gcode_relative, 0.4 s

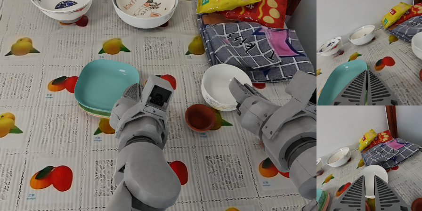R 576 -126 116, 84 -1 -54, -23 -91 -35, 25. L 608 100 67, 84 0 -54, -23 -91 -34, 1. Camera 265 110 574, 50 -9 -86, -7 -100 7

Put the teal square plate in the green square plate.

T1 G91 G1 X0.0 Y0.0 Z0.0 A0.0 B0.0 C0.0 S26.5
T2 G91 G1 X0.9 Y0.8 Z-7.2 A0.0 B0.0 C0.0 S0.0
